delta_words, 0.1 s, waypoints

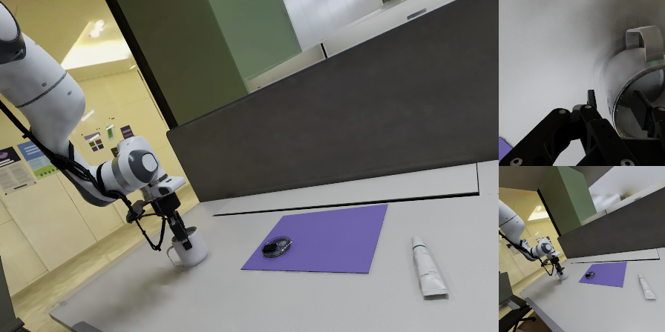R -338 304 787, 0 100 -1, -29 1 96, 42. Camera 382, -9 20 98, 92 40 0

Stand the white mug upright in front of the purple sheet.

R up 2 near 2 tipaway 0 close 1
